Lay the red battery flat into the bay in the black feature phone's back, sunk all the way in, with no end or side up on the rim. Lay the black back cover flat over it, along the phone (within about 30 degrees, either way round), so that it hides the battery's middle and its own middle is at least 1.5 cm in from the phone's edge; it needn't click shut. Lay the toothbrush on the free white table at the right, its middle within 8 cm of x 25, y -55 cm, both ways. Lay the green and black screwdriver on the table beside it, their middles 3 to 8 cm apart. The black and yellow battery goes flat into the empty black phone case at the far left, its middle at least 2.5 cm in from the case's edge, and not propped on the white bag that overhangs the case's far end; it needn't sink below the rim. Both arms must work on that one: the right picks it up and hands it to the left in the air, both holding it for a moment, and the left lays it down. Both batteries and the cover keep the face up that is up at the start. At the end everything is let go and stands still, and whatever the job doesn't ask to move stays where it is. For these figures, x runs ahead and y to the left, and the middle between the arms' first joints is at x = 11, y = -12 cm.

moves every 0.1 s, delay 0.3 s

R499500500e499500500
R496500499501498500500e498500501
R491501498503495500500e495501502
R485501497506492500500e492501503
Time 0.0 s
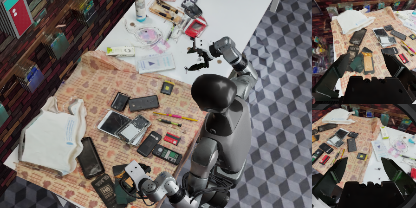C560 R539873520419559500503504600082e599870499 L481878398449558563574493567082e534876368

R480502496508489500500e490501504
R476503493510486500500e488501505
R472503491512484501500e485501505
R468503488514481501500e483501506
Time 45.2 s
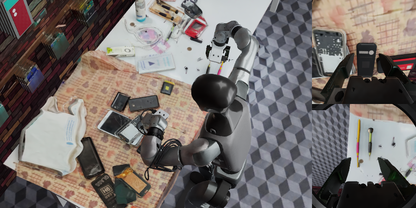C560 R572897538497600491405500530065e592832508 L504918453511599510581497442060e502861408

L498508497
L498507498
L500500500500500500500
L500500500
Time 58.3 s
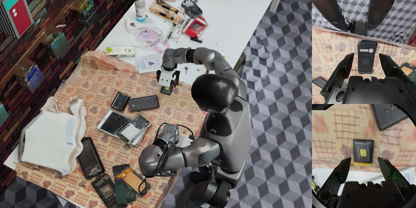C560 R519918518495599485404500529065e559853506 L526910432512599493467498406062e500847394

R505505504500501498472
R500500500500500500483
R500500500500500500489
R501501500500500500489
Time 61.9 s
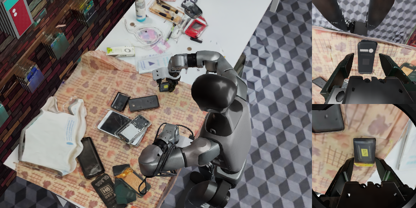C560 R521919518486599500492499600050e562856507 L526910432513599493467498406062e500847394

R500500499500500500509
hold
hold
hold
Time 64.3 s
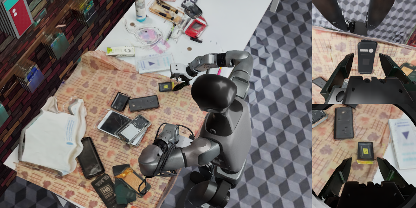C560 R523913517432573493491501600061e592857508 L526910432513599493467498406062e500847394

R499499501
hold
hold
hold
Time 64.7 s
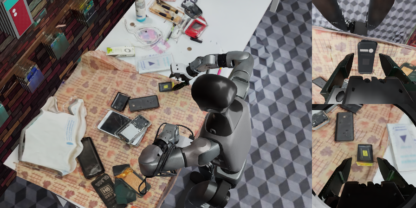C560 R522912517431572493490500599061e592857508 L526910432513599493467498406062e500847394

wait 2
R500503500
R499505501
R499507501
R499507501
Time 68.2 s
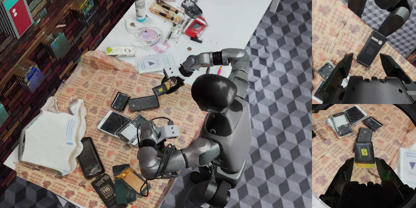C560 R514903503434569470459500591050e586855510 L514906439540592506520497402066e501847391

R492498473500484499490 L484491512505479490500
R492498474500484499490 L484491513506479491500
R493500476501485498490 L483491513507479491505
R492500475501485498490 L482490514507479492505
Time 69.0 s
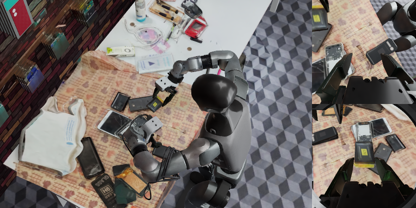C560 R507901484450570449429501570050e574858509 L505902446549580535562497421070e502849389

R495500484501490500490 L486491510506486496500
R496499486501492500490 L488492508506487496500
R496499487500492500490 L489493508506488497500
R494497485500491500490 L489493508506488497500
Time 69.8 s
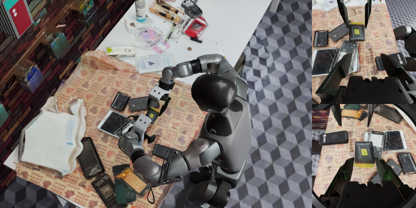C560 R503901473465570438414502551050e565859507 L497899451541569560584497446070e503850386

R496498492500495501490 L492495504503494499500
R496498492500495501490 L493495504503494499500
R496497493500496501490 L494495503503495499500
R497497495501497501490 L495495502503496500500
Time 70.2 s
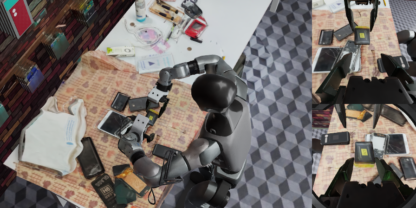C560 R503901470468571437412502547050e562859506 L496898452538567564587497451070e503850385

R498497497 L496496502502497500500
R499497497 L497496502
R498497497 L498496502
R498497497 L498497502
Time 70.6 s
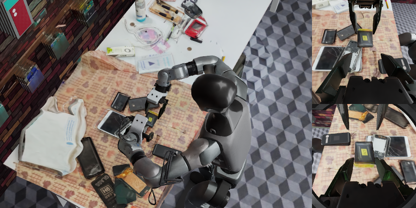C560 R502901469469571436411502545050e561860505 L494898452536566566589497455070e504850385

R499498498 L498497501
L498499501
hold
hold
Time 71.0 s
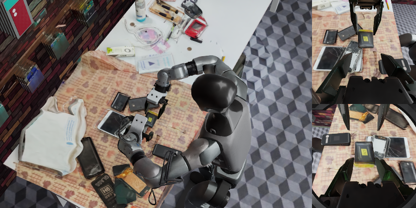C560 R502900469470571436410501544050e560859505 L494897453536565567589498455070e504850385

hold
L503505505
L506509511500498500500
L505508509
L506508508
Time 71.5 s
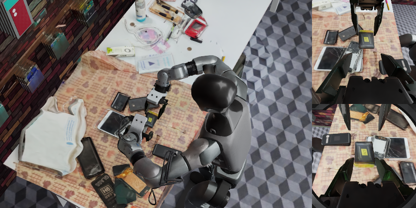C560 R502900469470571436410501544050e560859505 L494898453535565568590498456070e504851385

L506508508499499499500
L507509509
L506508506
L505506505499499500500
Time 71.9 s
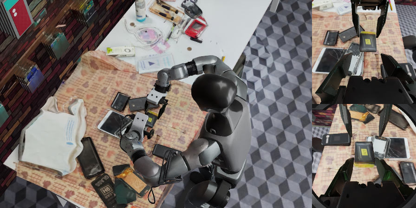C560 R502900469470571436410501543050e560859505 L496900457533564569591498458070e503852387

L504505504
L505504505
L505504505
L505504505
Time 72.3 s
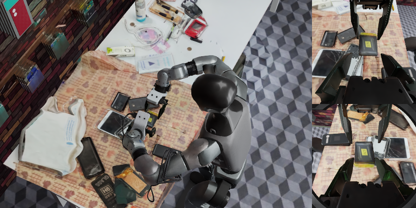C560 R502900469470571436410501543050e560859505 L497902459532565569591498459070e503854389

L503503503
L502502501499500500466
L501502500499500500466
L501501500499500500478
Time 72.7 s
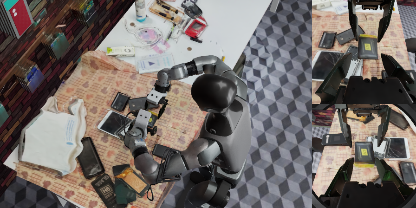C560 R502900469470571436410501543050e560859505 L498903461533564569591498459070e502854390

L501501500500501500489
L501501500500501500489
L501501500500501500489
hold
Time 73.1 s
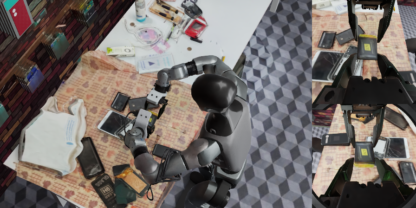C560 R502900469470571436410501544050e560859505 L498903461532565569591498459048e502854390

hold
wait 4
R500500500500500500516
R500500500500500500516
R500500500500500500512
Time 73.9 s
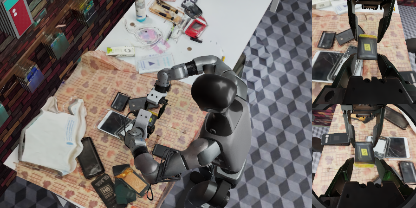C560 R502901469470571436410501544050e560859505 L498903461532564569591498459048e502854390

hold
hold
hold
hold
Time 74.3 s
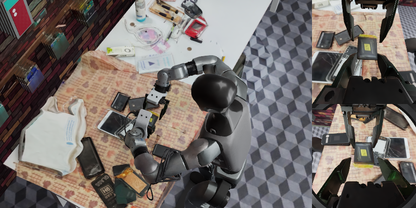C560 R502900469470571436410501543065e561859505 L498903461533565569591497459048e502854389

R505500512 L492499487500498501490
R511500523 L486499474
R512500528 L479500467500494500490
R510500524 L478500469501491500490
R509500521 L473500470501488500490
R507500516 L482499480501492499490
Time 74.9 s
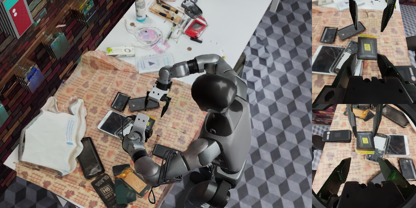C560 R505900475470571437410501543065e563858507 L495903454531565569592497462048e504853386

R503500509 L480498482501489499490
R501501504 L475500479501485499490
R501501503 L474500478501484499490
R501501503 L471500479501483499490
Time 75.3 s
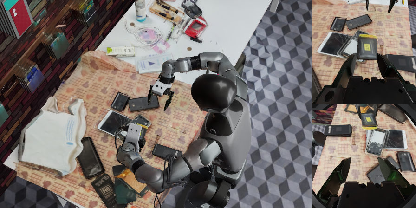C560 R507900479470571436409500542065e566857508 L487904445522566572596498472048e506852380

R501501502 L468500477501481499490
R501501502 L473501480501483499490
R501501502 L472501480501482500490
L469500478501480500490
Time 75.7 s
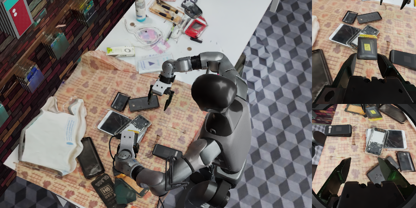C560 R507900480470571436410501543065e566857508 L478904437508566575600497491048e508851378

L475500482501484500490
L474501481501482499490
L470502478501480499490
L476502481500483499490
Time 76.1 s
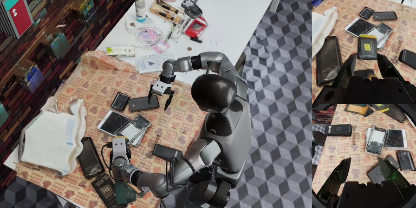C560 R507900480470571436410501543065e566857508 L469905431493565575599498511048e509851377

L474503480500483500490
L472504479500481499490
L475504480500483499490
L478504481500485499490
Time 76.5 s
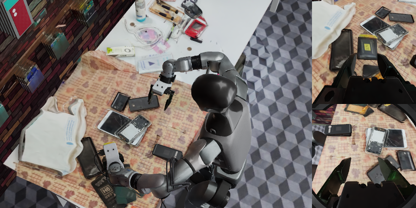C560 R507900480470571436410501543065e566857508 L461905426480565573596498528048e509852377

L480505482500486500490
L479506482500485499490
L483505485500487499490
L487507488501490499490
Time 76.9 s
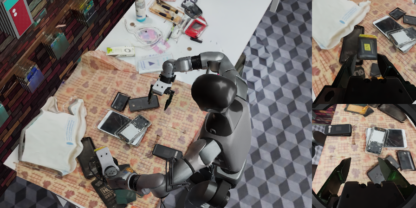C560 R507900480470571436410501543065e566857508 L453906420467565568589498545048e508853378

L490507490501493500490
L492508490500494500490
L493507491500495500490
L494506493500495500490
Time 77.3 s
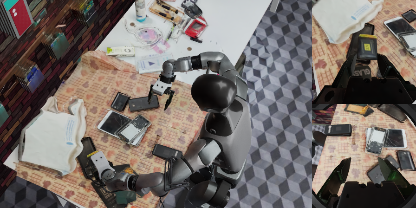C560 R507900480470571436410501543065e566857508 L448909417460565564584497555048e507855379

L495506493500496500490
L495505493500496500490
L495506493500496500490
L496505493500497500490
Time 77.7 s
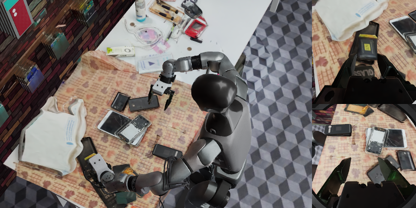C560 R507900480470571436410501543065e566857508 L446911416457565563581498558048e507857381

L498503494
L499501495
L500501496
L500501496
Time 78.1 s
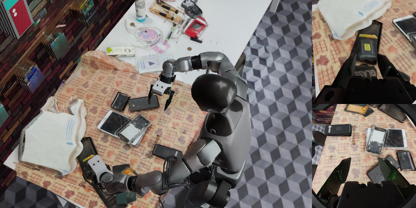C560 R507900480470571436410501543065e566857508 L445912415455565562580498560048e507859382

L500501496
L500501496
L500501497
L500501498
hold
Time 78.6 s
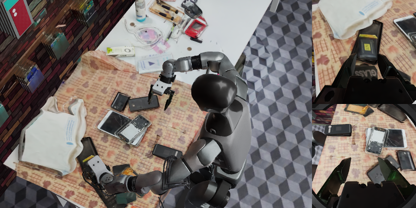C560 R507900480470571436410501543065e566857508 L445912415455565562580498560048e507859382

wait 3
L498503503
L496506506500499500490
L493511509
L492512510500499500490
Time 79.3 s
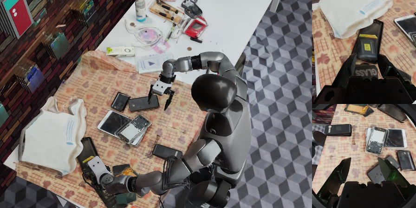C560 R507900480470571436410501543065e566857508 L445913414455565561579498561048e507860383

L493512507
L495510501
L497508499
L498505499
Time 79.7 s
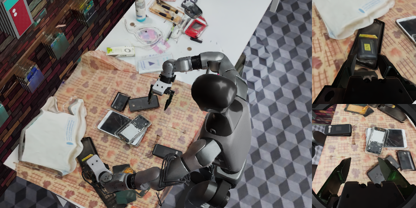C560 R507900480470571436410501543065e566857508 L443917418455564562578495562048e506863388

L499502499
hold
L500501501499501500514
L501501502499501500509
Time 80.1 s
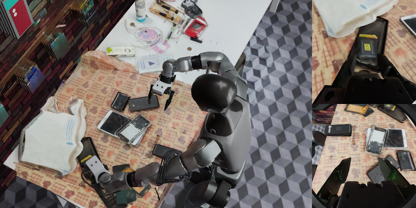C560 R507900480470571436410501543065e566857508 L442919417454564561578496563048e505866393

L500501501498500500506e500499499
hold
L502503502
hold
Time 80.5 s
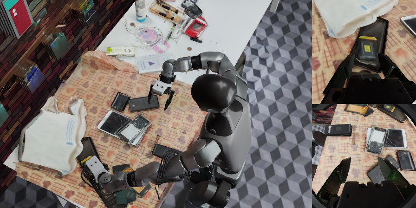C560 R507900480470571436410501543065e566857508 L442918417453564560578498563057e505866393

L501496501
L501490500
L503482500
L504476500
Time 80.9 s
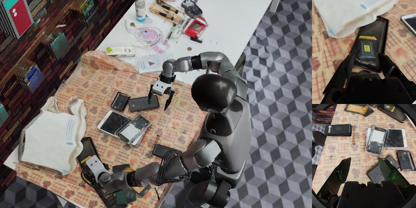C560 R507900480470571436410501543065e566857508 L442918417453565560578498563057e505865391

L508469497502501499514
L511465497503501499514
L508476500503501500508
L505487505503500500500
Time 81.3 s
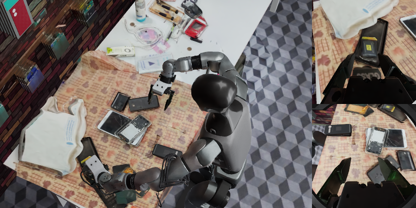C560 R507900480470571436410501543065e566857508 L443912414454567558578499563062e506859384

L501495507
L499496503
L498496501
L498496501
